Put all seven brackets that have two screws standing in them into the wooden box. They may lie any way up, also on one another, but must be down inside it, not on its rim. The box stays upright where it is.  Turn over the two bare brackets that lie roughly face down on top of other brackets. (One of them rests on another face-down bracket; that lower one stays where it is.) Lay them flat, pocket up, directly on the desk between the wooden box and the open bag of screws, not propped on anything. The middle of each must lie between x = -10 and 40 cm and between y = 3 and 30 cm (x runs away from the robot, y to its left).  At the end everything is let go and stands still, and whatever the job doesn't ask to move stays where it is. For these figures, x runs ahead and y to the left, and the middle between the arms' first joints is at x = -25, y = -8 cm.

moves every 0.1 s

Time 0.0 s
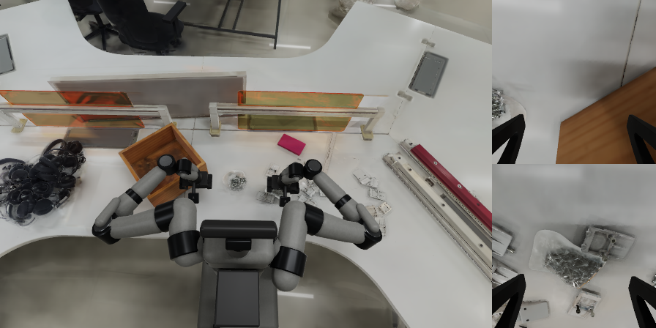C562 R543780364497600498400497507089e601721301 L451778369500600501400500499089e392720309

R507501502500505500500 L511502500499495499500
R514501505501509501500 L520503501498491499500
R530502508501518501500e512457490 L541505501497483498494e512521511
R540505509501524500500e512432493 L555505504497477497494e519529516
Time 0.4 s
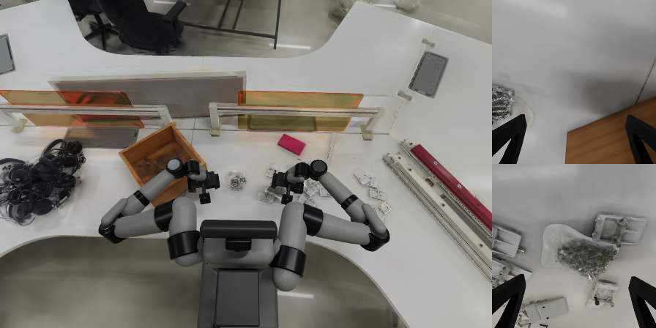C562 R551780367495600501403495526089e603712299 L463782367502600495402501480085e395727312

R552505511501528498494 L567504505497473496491
R554505511501530499494 L571504507497471496494
R558505513502531498494 L574505504496472495491e536523532
R558504514502532499500 L571504507497472496495e541519535
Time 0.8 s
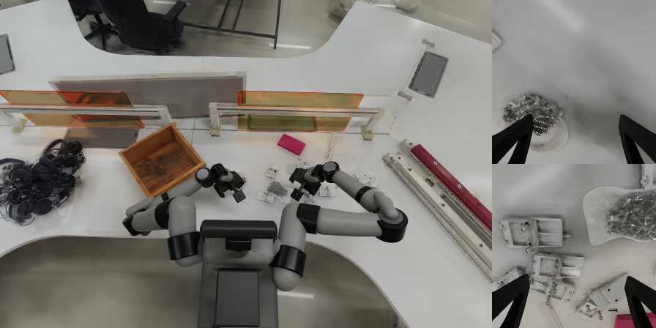C562 R571783371497600505423494563082e603686300 L491786367509599490419502441073e409739321

R555500517503532500495 L570507510498471496492
R556500518504532500500 L574508507497471494495
R554501517504532501495 L570511504495472494492e557520525
R553502517503532501500 L563513502495474495495e555513522
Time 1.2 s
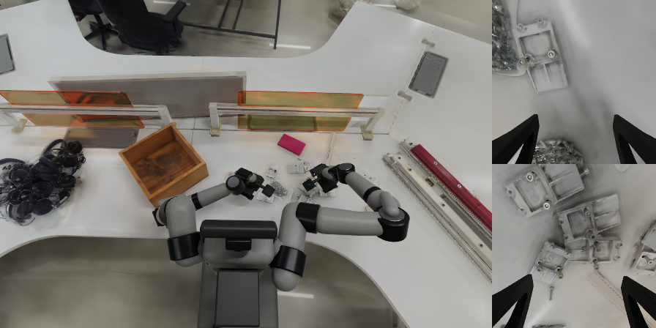C562 R593784377500599510458491590075e602683299 L517793367518598489450500413063e429748330

R553502518504533501500 L546507507499481496495
R551503517504533501500 L533503505499488497500
R551505515503532502494 L516501502499494499500e512494510
R550506516503532502494 L506501499e501488511
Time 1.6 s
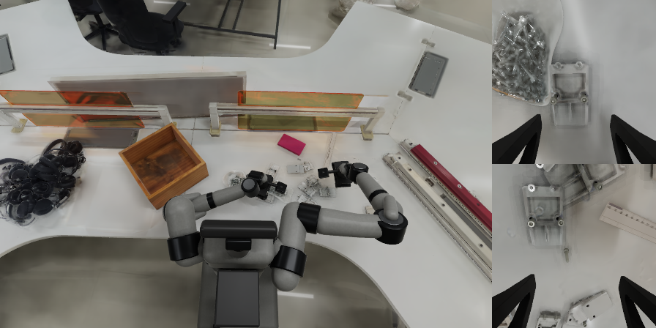C562 R616785383506599514503486599070e604691299 L529795367523597490463499407060e440750333

R549507518504532502494 L500498502
R547511515504532502500 L497499505
R547515514503532502500 L498501502
R547516514503532502500 L498501501e495486510
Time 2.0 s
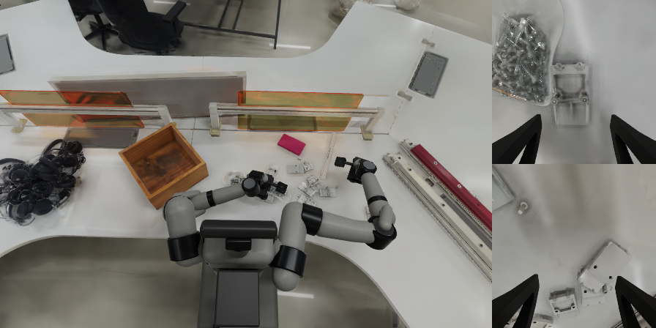C562 R638789388514598513547482587066e604710300 L529794367523597491464500407060e440747335

R540516516504530504495 Le495483512
R535511520505526503495 L498498504
R524504518504518502500
R512504513503512502500 L501501498
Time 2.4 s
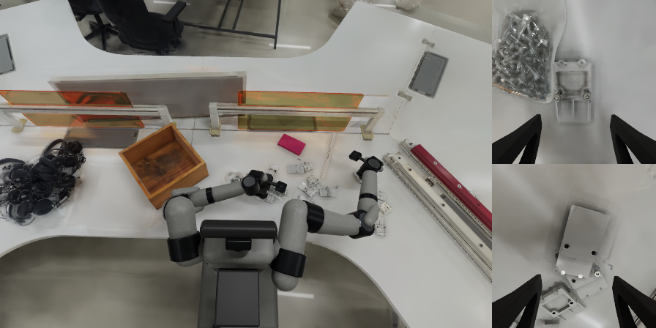C562 R653793392516598513573480566061e598723310 L528794369522597492464500407060e439744338

R503502508502506501500 Le497489507
R501500503 Le497489507
L499499502
hold
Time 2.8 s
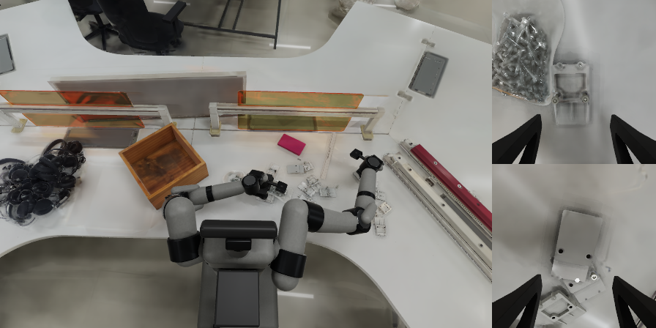C562 R653794393516598513575480563061e596724313 L529794368522597491464500407060e439742339

hold
hold
hold
hold
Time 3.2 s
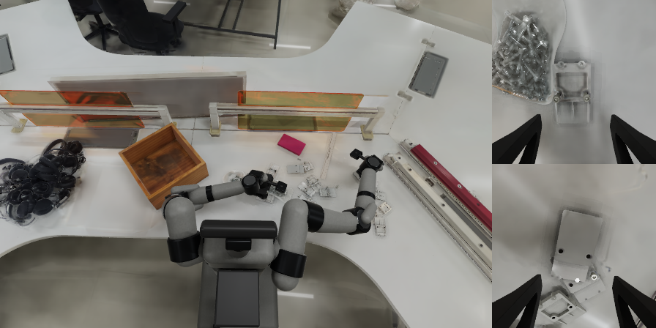C562 R653794393516598513575480563061e596724313 L528794368522597491464500407060e439742339

hold
hold
hold
R500504501503504502500 L496509503502499504500
R501507502506508504500 L492518505503497509500
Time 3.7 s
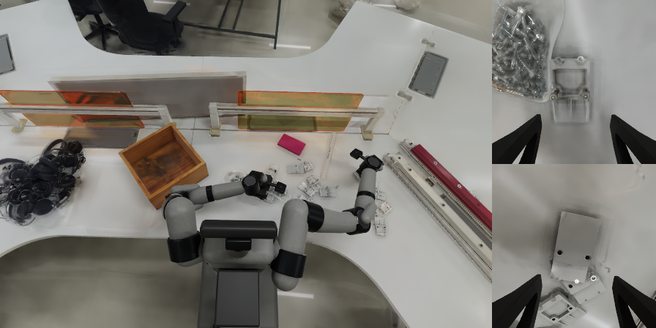C562 R653794394515598515577479560061e596725313 L526798368518598492466499406060e439741340

R502513502510515508500 L493523506504497509500
R504520500512519510500 L499520506504499507500
R502524499510515508500 L501520504502499503500e509500502
R498525499506509506500 L503519501e506504499
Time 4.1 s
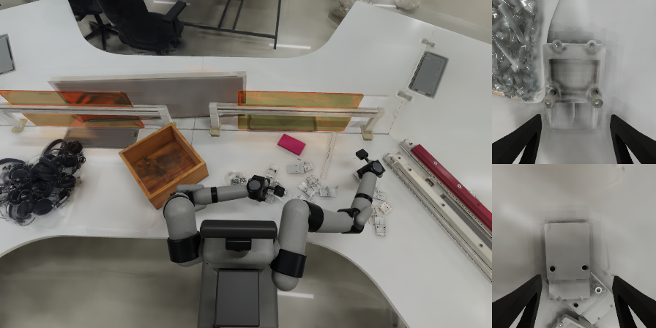C562 R655800394510596526590479540061e593729315 L524807370509600497469500405060e443741340

R497525500503505504500 L503509501
R499523501 L505502499
R499509505 L506498499
R499499505 L505498500
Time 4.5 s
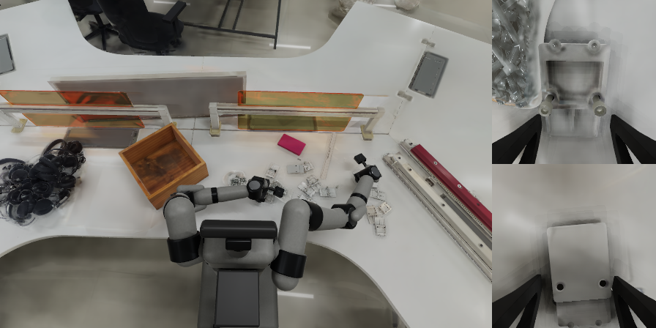C562 R655808393508596527591482536061e590731320 L524809370509599496469499405060e443742340

R500499502 L504498501
L504498501
L503499500
hold
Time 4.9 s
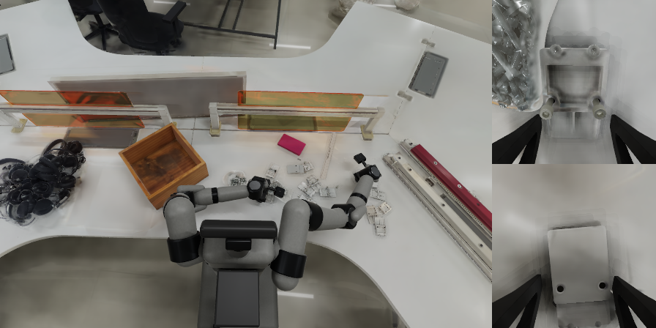C562 R654808394508596528591482536061e590731320 L525809370510599496468500405060e444742340

hold
hold
hold
R500500500500499500460 L500500500500500500460
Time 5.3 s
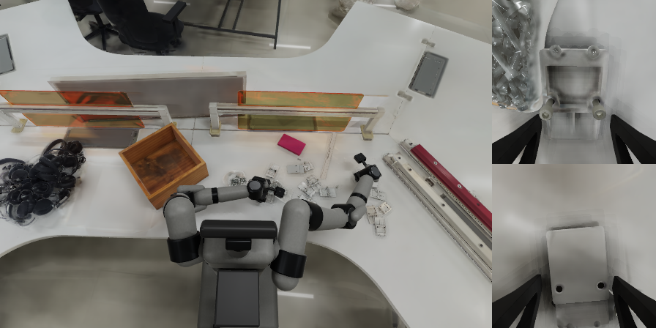C562 R654807394509596528591481536054e590731320 L525809370510599496468500405053e444742340

R501500500500499500460 L500500500500500500460
R501500499500500500460 L500500500500500500460
R500500499500501500460 L500500500500500500460
R500500499500500500460 L500500500500500500460
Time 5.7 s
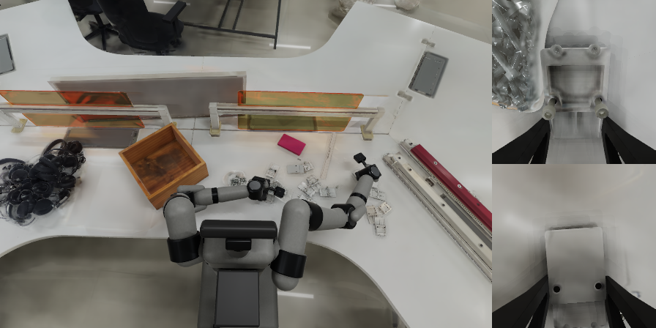C562 R654807395509596528591481537046e590731319 L525809370510599497468500405044e444742340

R501500499500500500460 L500500500500500500460
R501490498 L500489500
R501478499 L500478500
R502467498501497502490 L499463501
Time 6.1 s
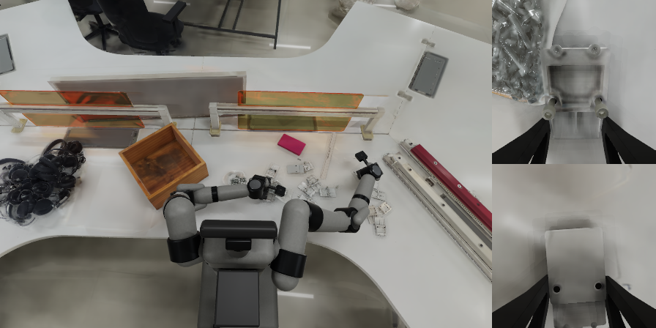C562 R654802395508595530591481537046e593731315 L526803371511599498468501405044e443739341

R501462498503495504490 L497455500500500502490
R496466496506493507490 L480457504500500503490
R490472494508491509490 L466462507500501503490
R464479492510487512490 L444469514500499505490e457455501
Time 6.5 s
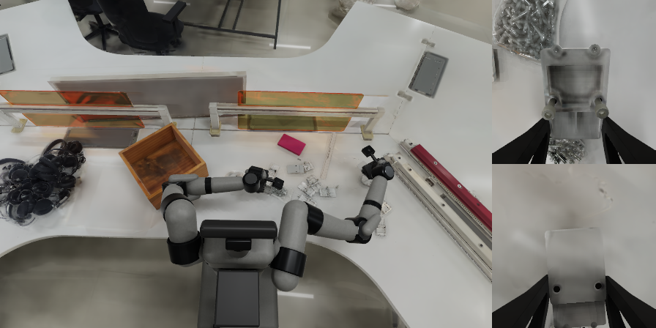C562 R651786395494591542589485544046e597730304 L518787372509600497467500406044e435728345

R443481490511484514490 L433471518500499505490e450452494
R430487487512482516490 L430469523502499504490
R429491485512482517490 L429469522502498504490
R426490487513481518490 L429474515500499505490
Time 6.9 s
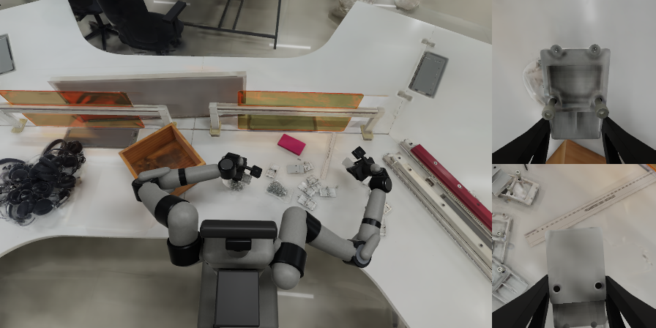C562 R625776393465576555578491562046e596740288 L493774382505600500467502406044e416712340

R426487489514481518490 L429475514500499505490e461456470
R428482490516482518490 L428478514500494504490e466457469
R429480490516482519490 L427477518501489503490
R429479490516482519490 L426483517501480502490
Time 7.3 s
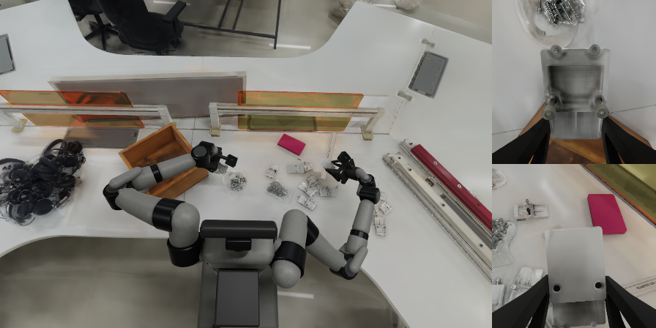C562 R596768391435551557561491578046e588750281 L465765390501600501477501403044e403698329

R430478491516482518490 L426490513499472501490
R428477491516482518490 L425496510498469501490
R427478490516482518490e486514496 L425498510499470501490
R428477490516482518490e489511499 L426497510499470500490
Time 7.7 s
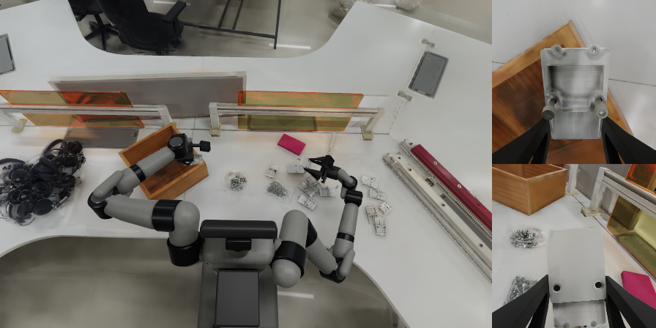C562 R567759388413520545542484589046e581758280 L437762396500600501517501401044e398694321

R430477491516482518490 L426497510499470500490
R432475491516482518490 L430502510499470501490
R431471492517482518490 L435508509499470500490
R432469491518482518490e487508522 L454519506499479499490
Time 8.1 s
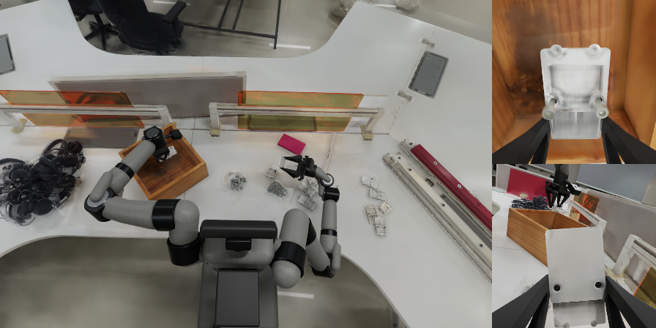C562 R539750386403489523525471592046e574763285 L408763402498600501555502417044e396695320

R432470491518482518490e486506527 L470527505499487499490
R439473493516484516490 L486547503499495499490
R444475494515486515490 L490562503
R458481495512489511490 L495566499
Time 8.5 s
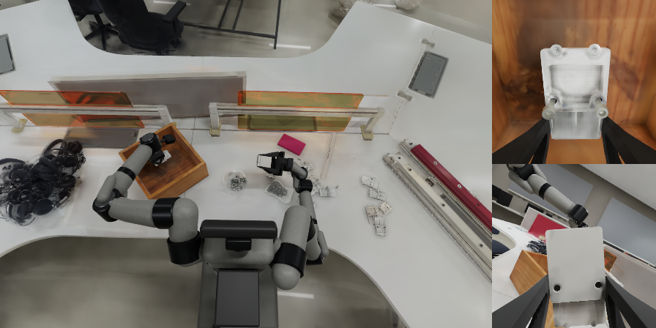C562 R515741383406466496513455589046e567766295 L401781405499600501561501421044e397704323

R471487497508492507490e495496522 L499561498
R487493500505497503490e509491514 L501544501
R496496499 L501531502
R502498501 L501523502
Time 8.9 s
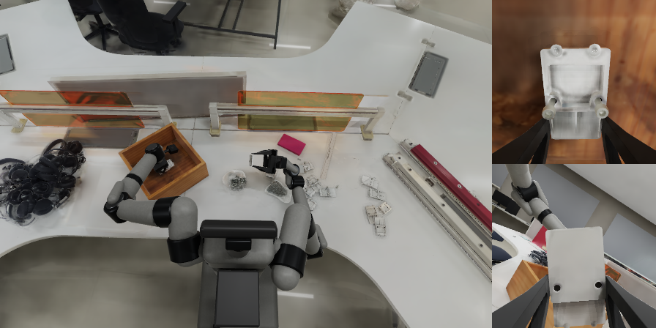C562 R509738383408463490510450586046e567765300 L401799404499600500561500421044e400715325

L500521501
Re509494503 L501512501
Re509494503 L501504500
hold
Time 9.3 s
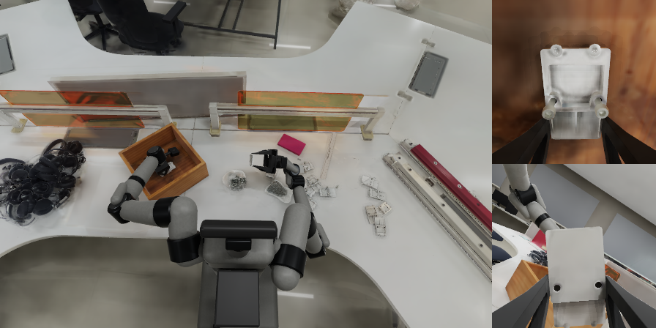C562 R510738383408463490510450586046e569763301 L401804404500600499561500421044e401718325

L499497501
L499497501
L498498501
L498498501
L499498501
hold
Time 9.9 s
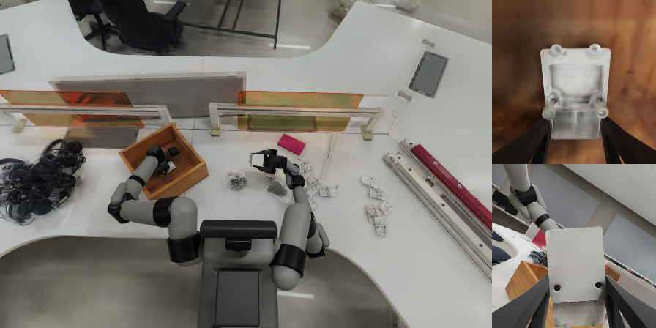C562 R509738383408463489510450586046e569763301 L401804404500600500561500421044e401718325

hold
hold
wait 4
L500500500500500500515
L500500500500500500515
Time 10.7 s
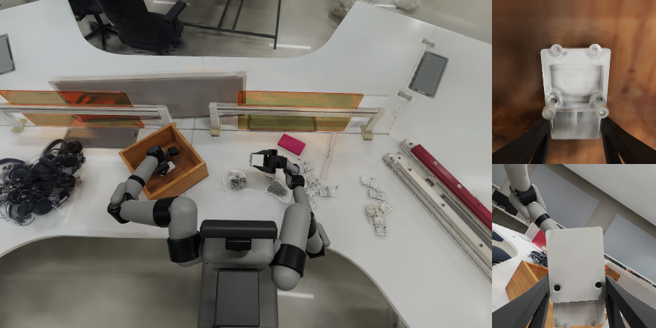C562 R509738383408463489510450586046e569763301 L401803404499600500561500421049e401718325

L500500500500500500514
hold
hold
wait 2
L501491499
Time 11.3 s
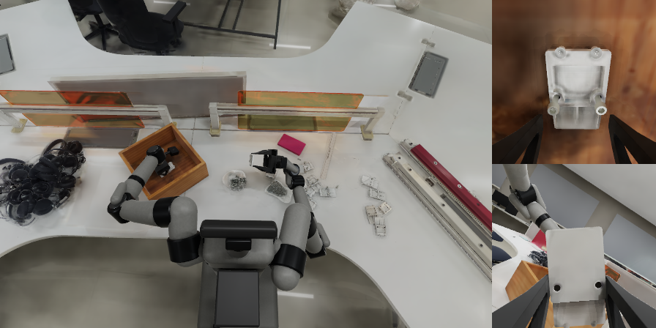C562 R509738383408463489510450586045e569763301 L401803404499600500561500421057e400717325

L501481499
L501460500
L502447499
L503436498
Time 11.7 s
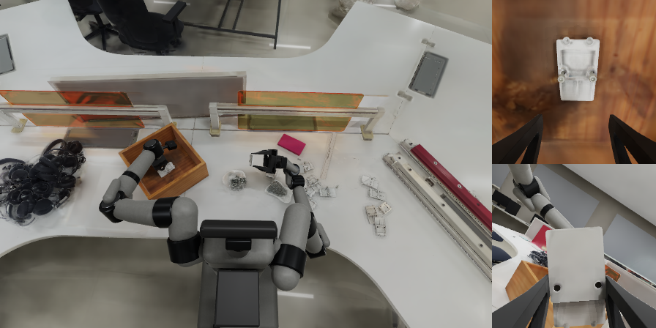C562 R509738383408463489510450586045e569763301 L401787405499600501561502421057e398708323

L504431497
L512441495
L518452495
L524468495502504493500
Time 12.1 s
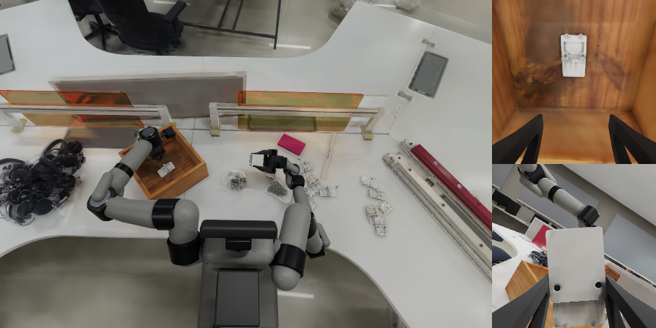C562 R509738383408463489510450586045e569763301 L407764404500600502561502421057e396695320

L526479495506509486500
L529485493510512482500
L537488489511514479500
L547493487512515477500
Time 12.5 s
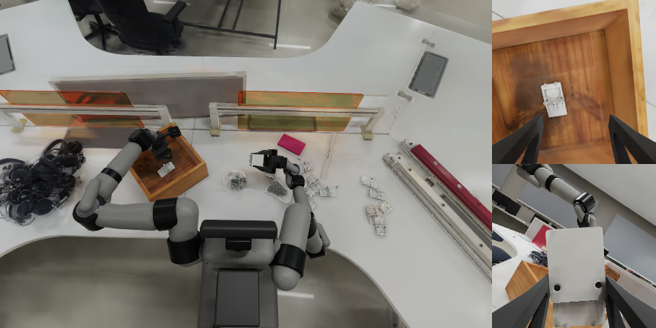C562 R509738383408463489510450586045e569763301 L423756401531594514544499410057e392689311

L548494489513515478500
L549494489512515478500
L552494489512515477500
L553495489512515477500
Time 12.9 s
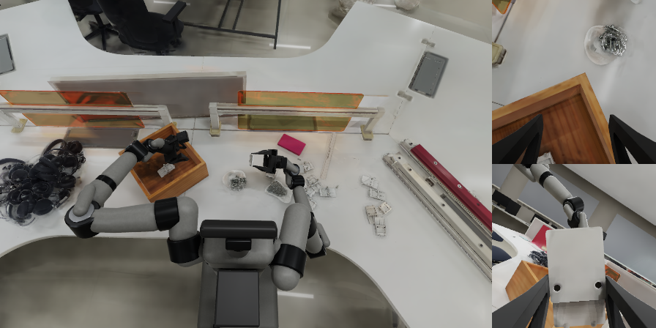C562 R509738383408463489510450586045e569763301 L444752398563575520523506403057e391685306

L553495489513516476500
L554494490513516476505
L556494490512516476505
L556494491512516476500
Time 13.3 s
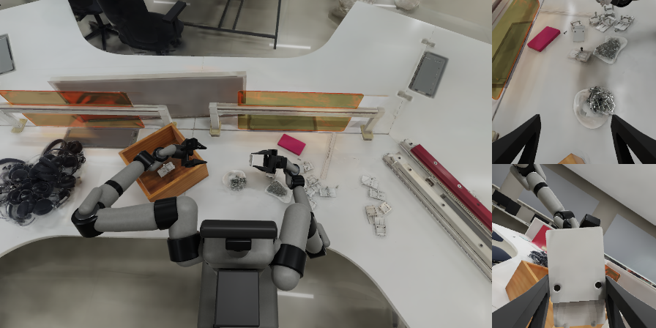C562 R509738383408463489510450586045e569763301 L465747393588546513504519402061e391696309

L555493490513516475500e502563515
L556493489513517475500e509573515
L557495487512517475500
L554495488511516477500
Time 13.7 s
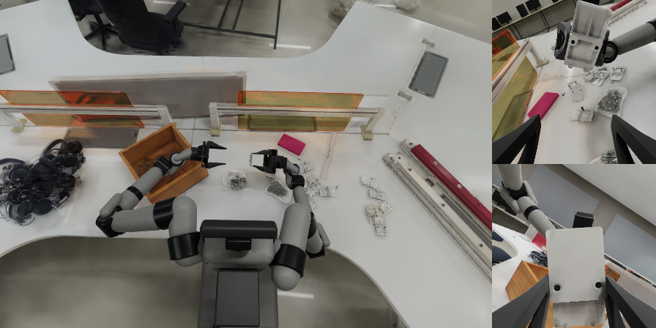C562 R509738383408463489510450586045e569763301 L486744389599512498493538408061e395720315

L549492490511515479500
L536493493509511484500
L526495494506508489500
L512499496503504495500
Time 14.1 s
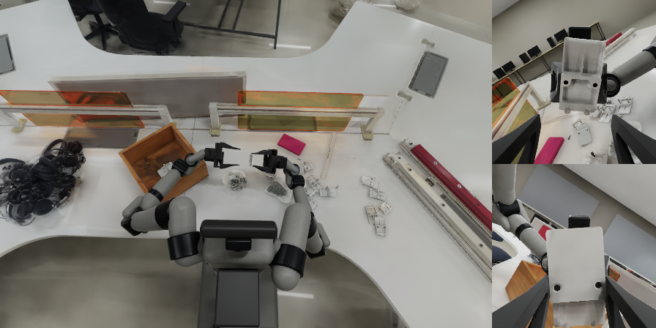C562 R509738383408463489510450586045e569763301 L499741387599493485491549413061e405737320

L505501497
L502502497
L501503498
L501503498
L501502498
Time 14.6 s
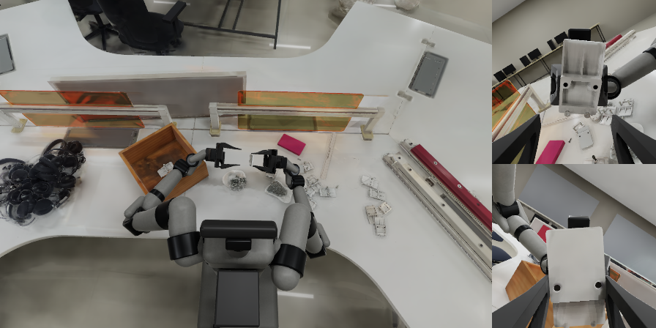C562 R509738383408463489510450586045e569763301 L499741387599492485491549413061e406738320

L501501497
L501501498
hold
hold
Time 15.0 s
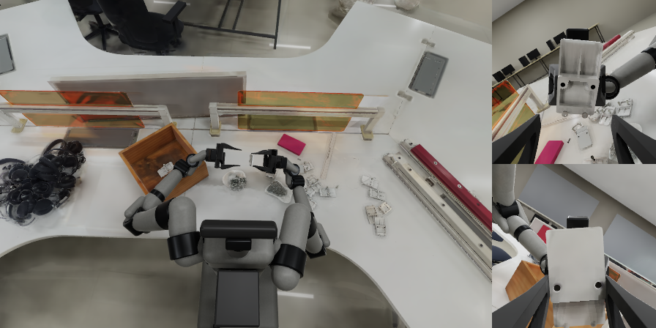C562 R509738383408463489510450586045e569763301 L499742386598492484490549413061e407739320

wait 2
L508502501
L516504501
L523504502
L525502504
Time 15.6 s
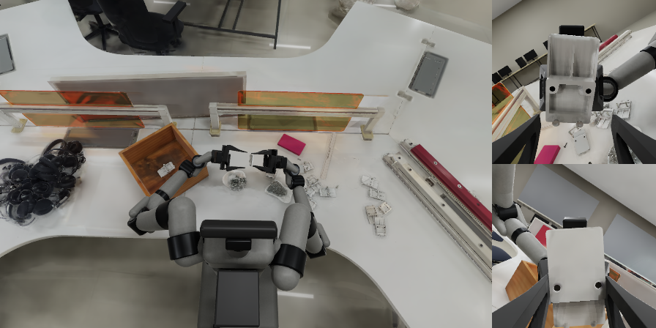C562 R509738383408463489510450586045e569763301 L506744385598493482488549414061e410741321

L523499503
L519496502
L509496503500499500460
L503497503500499500460
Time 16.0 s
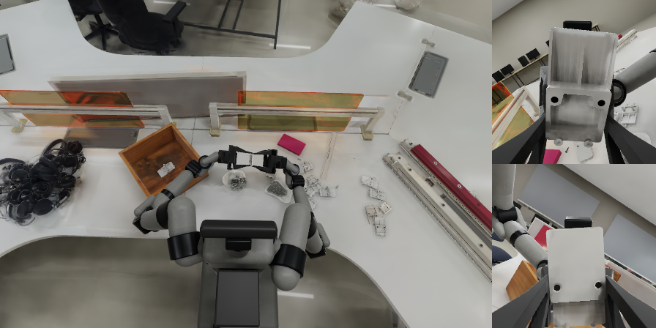C562 R509738383408463489510450586045e569763301 L512744386598492484490549413047e412743323

L500498501500500500460
L500499500500500500460
L500499500500500500460
L500499500500500500460
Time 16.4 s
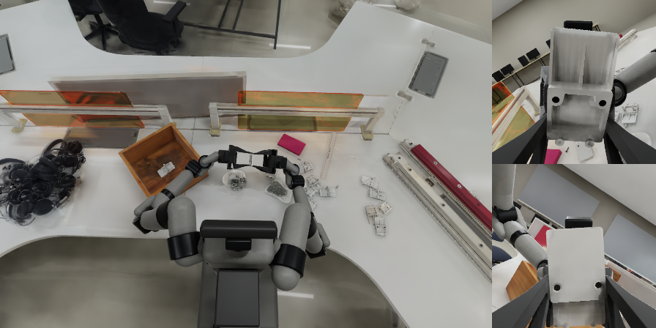C562 R509738383408463489510450586045e569763301 L512744386599492485490549413046e412743323

hold
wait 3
R500500500499500500517
R500500500499500500517
R500500500500500500516
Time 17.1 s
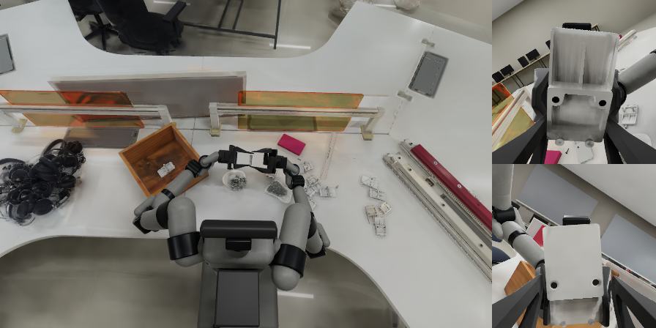C562 R509738383408462490511451586060e569763301 L512743386598492484490549413046e412743323

R500502499
hold
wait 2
R508504500 L490501503
R517507502 L480502504
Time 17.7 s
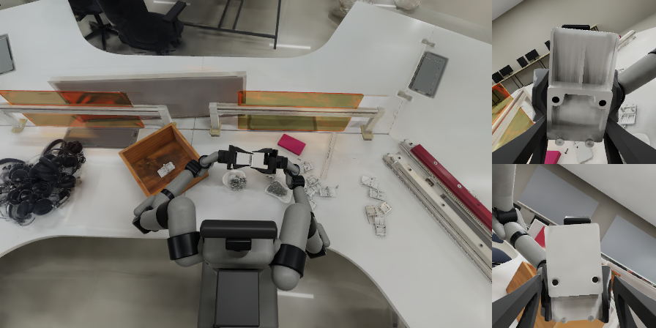C562 R511739383408462489510451586061e570763301 L511743386598492483489549413046e412742323

R523512505500501497500 L475505508499498504490
R523514505499501495500e520486504 L477509510497496508490
R521516507498503487500e531477503 L478513516493492516490
R519520508497504479500 L477514523491489522490
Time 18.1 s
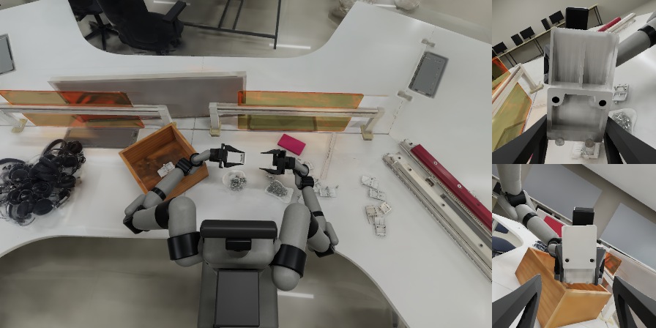C562 R520745385404472493507452588061e578757301 L502749391599508491488540409046e406735322

R521525511496506473500 L475515527491487526490
R524527512496506470500 L475517528490486527490
R525529512496506468500e535460502 L475519527490486528490
R526529513495506468500e531459503 L474518528490486528490
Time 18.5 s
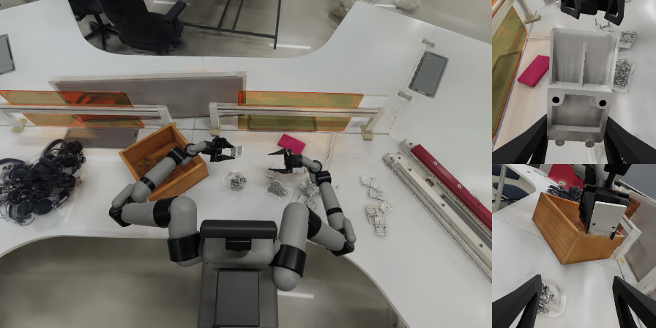C562 R530756390401513502497459591061e590745300 L492757403588546505494522403046e401721324

R526529512495506468500 L475515528491486527490
R525529511495506469500 L476515529491486527490
R528530513496506468500 L477514530491487527490
R530529515496506468500 L478514529490487527490
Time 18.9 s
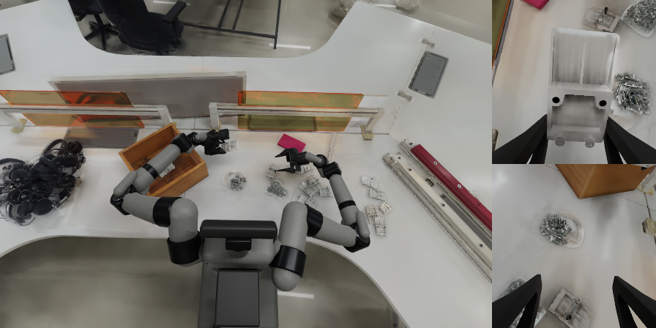C562 R541769394416554507489471595061e597733302 L480766414560579512509509401046e406712332

R529529514496506469500 L480513528490488526490
R527530512496506470500 L482513527490488526490
R527527513496506470500 L484515524490488525490
R526525514496506469500 L488515520491489523490
